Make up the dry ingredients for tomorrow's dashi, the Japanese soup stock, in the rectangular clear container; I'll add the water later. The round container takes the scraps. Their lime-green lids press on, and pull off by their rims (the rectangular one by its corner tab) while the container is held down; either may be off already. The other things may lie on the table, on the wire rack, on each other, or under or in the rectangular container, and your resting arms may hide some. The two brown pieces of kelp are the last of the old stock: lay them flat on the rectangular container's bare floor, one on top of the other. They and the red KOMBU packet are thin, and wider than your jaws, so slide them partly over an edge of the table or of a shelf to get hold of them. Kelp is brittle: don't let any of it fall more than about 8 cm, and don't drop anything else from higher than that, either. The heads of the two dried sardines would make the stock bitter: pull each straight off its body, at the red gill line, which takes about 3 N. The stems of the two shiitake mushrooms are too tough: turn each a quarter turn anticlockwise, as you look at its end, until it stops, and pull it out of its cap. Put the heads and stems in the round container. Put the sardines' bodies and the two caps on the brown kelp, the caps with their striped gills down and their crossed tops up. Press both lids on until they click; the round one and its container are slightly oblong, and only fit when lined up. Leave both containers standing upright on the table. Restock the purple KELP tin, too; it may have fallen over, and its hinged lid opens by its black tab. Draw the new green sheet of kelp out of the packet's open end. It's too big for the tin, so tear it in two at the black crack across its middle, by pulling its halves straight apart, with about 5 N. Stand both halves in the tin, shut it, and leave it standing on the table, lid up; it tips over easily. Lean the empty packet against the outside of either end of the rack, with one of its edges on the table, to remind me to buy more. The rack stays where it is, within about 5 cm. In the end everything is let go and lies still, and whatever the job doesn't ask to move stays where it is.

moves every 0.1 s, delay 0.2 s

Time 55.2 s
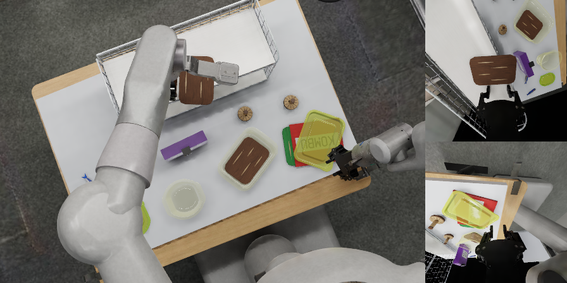C586 R575828259476596484547498412029e637699273 L474792309501600499495499400050e459698237

L498491502
L500498500
L500497501
L500497501
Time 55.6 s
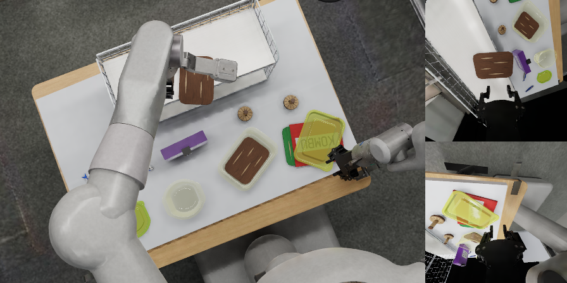C586 R575828259476596484547498412029e637699273 L473786309501600500496500400050e457694236

L500498501
L500498501
L500498501
L500498501
L500498501
L500498501
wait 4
R492496504496504500493 L496503486500500501500
R484492508492508501493 L492506471499499502500
R481491513493509502495e503506497 L488508466498499503500
R481491514493509502500e504508496 L489508467499500503500
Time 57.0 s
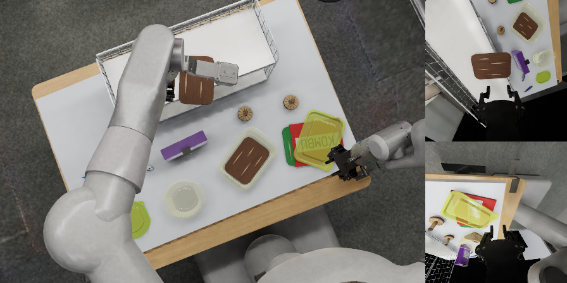C586 R573827259475595481543493410025e636699273 L473786306500600500496500400050e454693234

R483492510491510501500 L489508466
R483492511492509501500 L489508466499500502500e482487484
R482492511492509501500 L489508466e485488485
R481491511491509501500e497509501 L489507466499501502500
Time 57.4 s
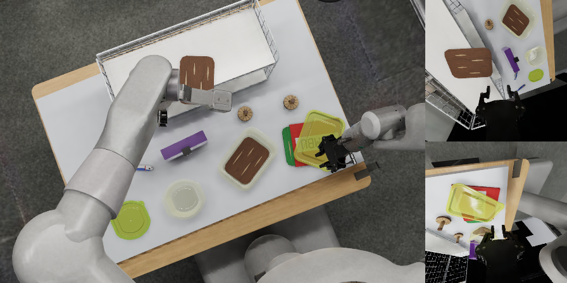C586 R565823264470591473531483406023e636701273 L469789292497600498497498400050e445689227

R482492511492508501500e497510501 L489508466
R483493510492509501500 L490508467
R482492510492509501500 L489508465
R481492511492509501500 L490508466
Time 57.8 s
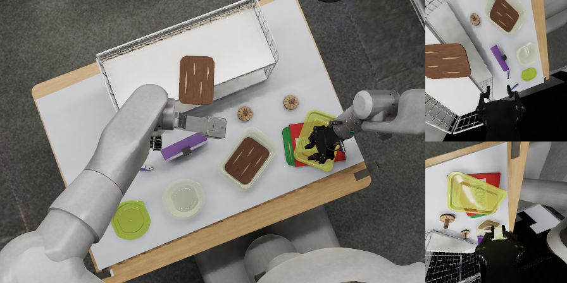C586 R558819268464587466519471406023e634703274 L465792278495600497496497400050e438686220

R482492510492509501500 L490508466500500499500
R482491511491509501500 L490508466500500498500
R482492511491509501500 L490508466501500498500e481508467
R481492511492509501500 L491508466501500498500e481511463
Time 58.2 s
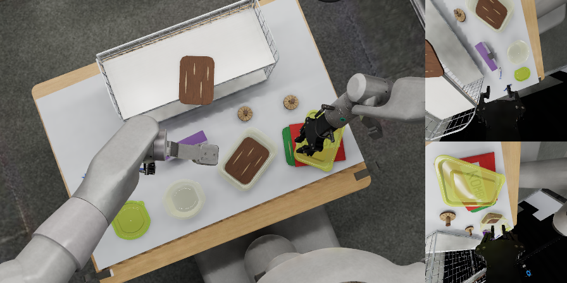C586 R551816272459583462508461408023e631705276 L462795267496600497496497400050e432685212

R481492510492509501500 L493509464501499497500
R482492510492508501500 L493509466501500497500
R479490512490510501500 L495506479
R474488514488513502500 L498502493e496507488
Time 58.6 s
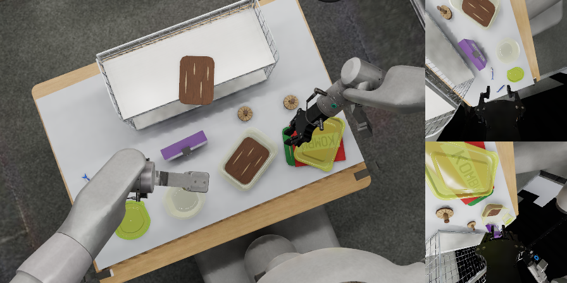C586 R542811277451576457495448415023e627707278 L458799251499600499496499400050e424689197

R472487515488514502500 Le498507493
R473488515487513501500 L501501498
R472488515487513502500
R472488515488513502500
